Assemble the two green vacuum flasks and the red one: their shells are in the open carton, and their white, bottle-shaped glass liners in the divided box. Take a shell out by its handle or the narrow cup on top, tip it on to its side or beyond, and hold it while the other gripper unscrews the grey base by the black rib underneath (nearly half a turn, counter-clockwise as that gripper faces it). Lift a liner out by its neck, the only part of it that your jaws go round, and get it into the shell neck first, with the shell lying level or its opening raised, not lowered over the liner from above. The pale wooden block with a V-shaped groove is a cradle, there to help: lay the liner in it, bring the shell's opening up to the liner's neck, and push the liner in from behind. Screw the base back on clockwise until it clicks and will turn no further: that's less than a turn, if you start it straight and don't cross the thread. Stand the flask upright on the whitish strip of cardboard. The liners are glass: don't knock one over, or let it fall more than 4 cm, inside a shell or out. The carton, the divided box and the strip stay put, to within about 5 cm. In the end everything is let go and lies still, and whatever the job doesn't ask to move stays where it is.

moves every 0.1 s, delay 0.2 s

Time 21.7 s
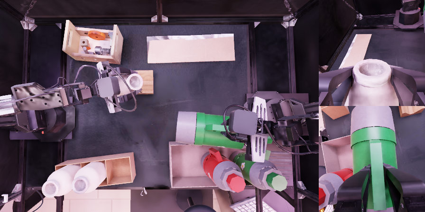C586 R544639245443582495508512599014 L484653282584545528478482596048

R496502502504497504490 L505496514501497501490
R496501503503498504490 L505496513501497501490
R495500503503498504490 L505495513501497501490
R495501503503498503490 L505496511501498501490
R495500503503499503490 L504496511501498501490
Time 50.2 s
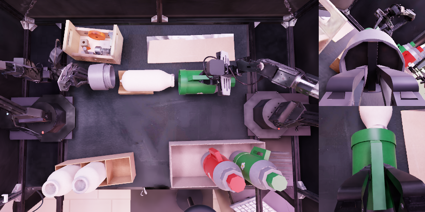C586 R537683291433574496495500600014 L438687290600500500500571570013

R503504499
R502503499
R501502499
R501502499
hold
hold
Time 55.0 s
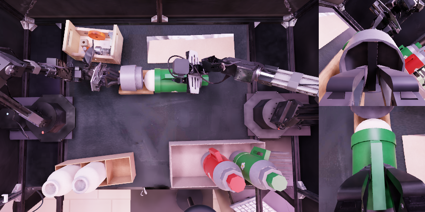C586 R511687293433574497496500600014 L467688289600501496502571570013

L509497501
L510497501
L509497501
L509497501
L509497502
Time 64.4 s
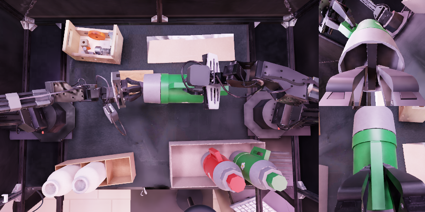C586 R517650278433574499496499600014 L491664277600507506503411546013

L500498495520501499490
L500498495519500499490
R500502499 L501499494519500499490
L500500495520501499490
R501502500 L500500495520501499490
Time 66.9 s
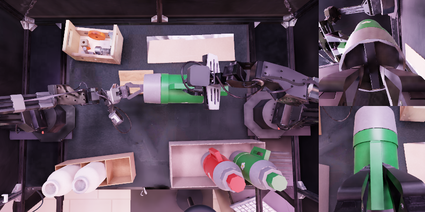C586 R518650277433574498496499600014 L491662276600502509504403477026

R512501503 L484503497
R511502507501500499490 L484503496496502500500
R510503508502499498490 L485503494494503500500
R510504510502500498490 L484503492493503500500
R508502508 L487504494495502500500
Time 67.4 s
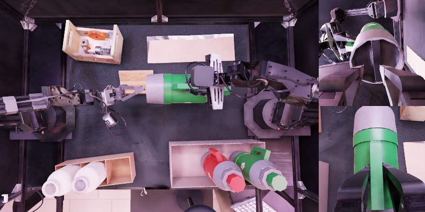C586 R520650278434575498494498600014 L486660273600500505501402482026

R507502509502500498490 L487504493494503500500
R506503511503499498490 L488504491492504500500
R506504512503499497490 L487503490491505500500
R505504514503499497490 L487503489491505500500
R503503511502499498490 L489504493494503501500
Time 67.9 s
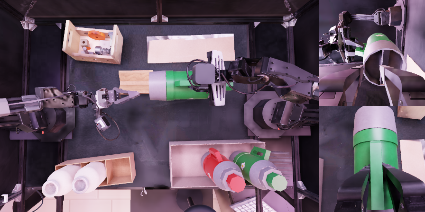C586 R522652281436577499492494600014 L482658268600497498497400494026

R502501511502499498490 L489505492493503501506
R502500511503499498490 L488504491492504501506
R502501513503499498490 L488505489491505501500
R503501514503499498490 L487505489491506501500
R502500512502500498490 L490505493493504501500
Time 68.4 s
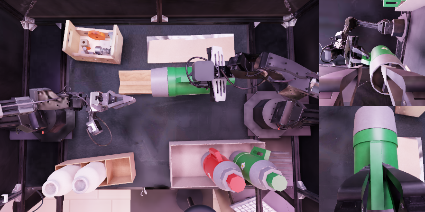C586 R523653285438579500489491599014 L478656263599494491494400507031

R502501512502500498490 L490506493493503502500
R502501512503499498490 L489506490492504502500
R503502513504499498490 L488505489491506502500
R503502515504500497490 L488505487491506502500
R502501512503500498490 L491506493494504502500
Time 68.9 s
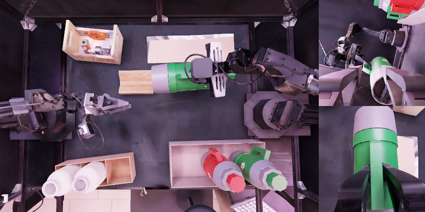C586 R523654288440580502487488598014 L475655258598491484494402518031

R502500512502500498490 L491507492494504503505
R502500512503499498490 L489507491492505503505
R503501514503499497490 L488506489491505503500
R504502514503499497490 L488506489490506503500
R503501511503500498490 L491508493493504503500
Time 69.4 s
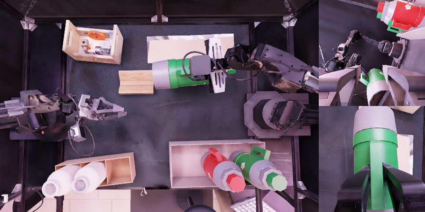C586 R524655292443582504484484598014 L471653254597489477496404529036

R503501511503499498490 L491508493494504503500
R503501512503499498490 L490508491492505504500
R503501514503499498490 L489507489491506504500
R504502515503500497490 L489507489491506505500
R503501511502500498490 L492508494494503504500
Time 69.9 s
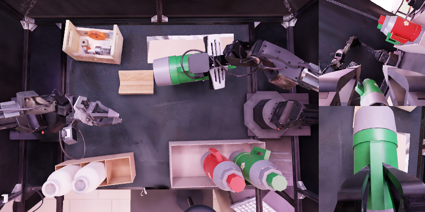C586 R524657296446584506481481596014 L467652248594486468501409541036

R503501511503499498490 L492508494494504504505
R503501512503499498490 L491508492492505505505
R503502513503499497490 L489508490491506505500
R504502515504499497490 L489508488491507505500
R503500512503500498490 L492508493495504504500
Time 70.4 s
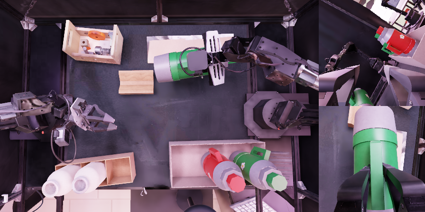C586 R525658299448585508478478595014 L463651243591485461507414551040

R504501511503500498490 L492508494494504505500
R504501512503499498490 L491509492493505506500
R504502513504499498490 L490509489492506507500
R503501515504499498490 L490508489492507507500
R504502515504499497490 L490508488492507507505
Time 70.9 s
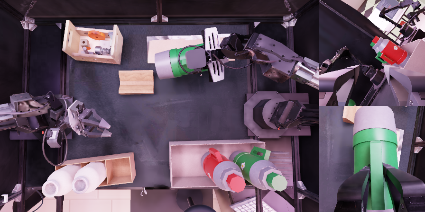C586 R525659302450586510476475594014 L460650238588484455515419557040

R503501515504499497490 L490508488492507507505
R504501515504499497490 L490509489492507508500
R504502514503499497490 L490509488493508507500
R504502514504499497490 L490509489493508508500
R504501514504499497490 L490508489493508508500
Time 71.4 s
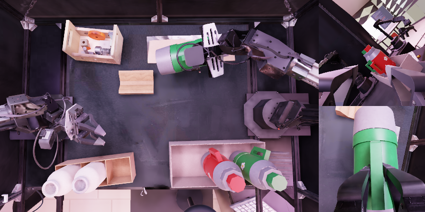C586 R525661307454588513471471591014 L455650231581484444529428563045

R504502515504499497490 L490508489493507509500
R504501514504499498490 L492508490494506508500
R505501514504499498490 L491508489494507508500
R504500515504499497490 L490508488493509509500
R504502516504499497490 L490508486493510510500
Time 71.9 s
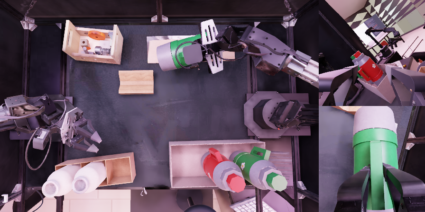C586 R526662311457589516468468589014 L451650226576485436543437565045

R504501514504499497490 L493507489495507508500
R505501514504499497490 L493506489495508508506
R504502515505499497490 L492506488495509509506
R505502516505499497490 L491505488495510510500
R504501514504499498490 L494505491496507508500
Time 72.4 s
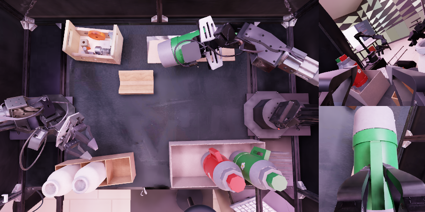C586 R526664315460590519464465586014 L447651220568487427558448563050

R504500515504499498490 L494504491497508508500
R504501516505499497490 L494505489496509510500
R505502517505499497490 L492505487495510511500
R504500513504499498490 L495505492497507508500
R505500514504499498490 L496505493498507509500
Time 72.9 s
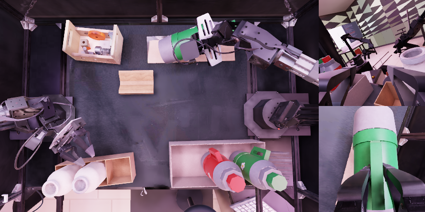C586 R527666319463590522460463584014 L444651215559490420571459558050

R504501515505499497490 L495505492497508510500
R505502516505499497490 L494505490497510511500
R505500513504499498490 L496505493498507508500
R504499513504499498490 L497505493498506508505
R504500513504499498490 L497505493498506508505
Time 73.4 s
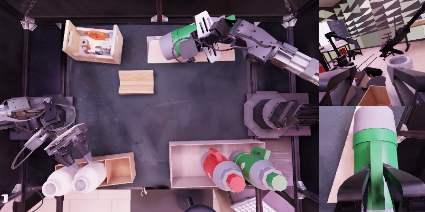C586 R527668323466590525456461581014 L440652211549493413582471549051

R504500513505499497490 L496505492498507509500
R505500514504499497490 L496504494498507508500
R504498512504499498490 L498504496499505506500
R505499511503500499490 L499504496499505506500
R505499511503500499490 L499504496499505507500
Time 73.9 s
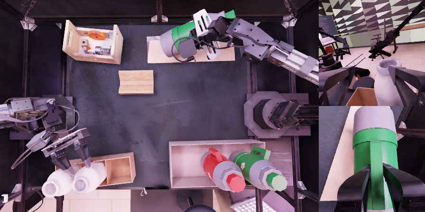C586 R527669326468590528453459578014 L438652208541496409589479541055

R505499511504500498490 L498504495499505507500
R505499511504500498490 L498504496499504506500
R505498510503499498490 L499504496499504506500
R505498509503500499490 L499505497499504505500
R505498509503500499490 L499504497500504505500
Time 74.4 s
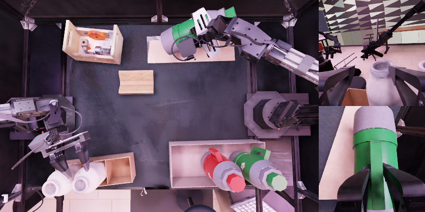C586 R527670328469590530451458576014 L436652205534497406593487534055

R505498509503500499490 L500504498500503504500
R505499509 L500504497499503504500
R505499509502500498490 L500504497499503505500
R506499509503500498490 L499504497499503505500
R505498509503500498490 L499504497500503505500
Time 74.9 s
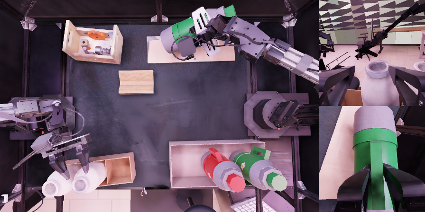C586 R527671329470590531450457575014 L436653204529498404595491529055

R505498510503500498490 L499503497500503505500
R505498509503500498490 L500503497500503505500
R505497508 L500504498500502504500
R504496508 L501505499500502503500
R504496508 L501504499499502503500
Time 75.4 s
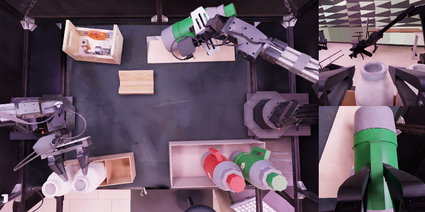C586 R528672331471590533448457574014 L434653202525500403597497525055

R504496508 L501503499
R505496507 L501503500
R505496506 L502503500
R504495506 L502503501
R504495506 L502503501
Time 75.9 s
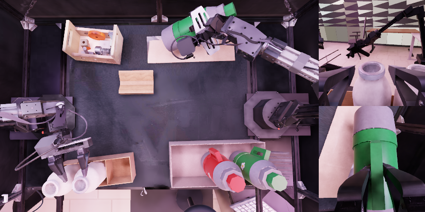C586 R528672331471590533448456574014 L434653202523500403597498523055

R504495505 L502502501
R504496504 L501502500
R503497503
R501496502
R501497501
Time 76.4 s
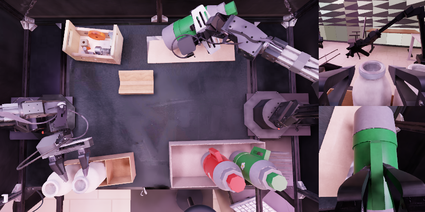C586 R528672333472590534448456574014 L434654202523500403597500523055

R500498500
R500497500
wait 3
R501502501
R501506503499500500490
R501512503
R502517504498500499490
R502518502498500498490
R497518499498500494490
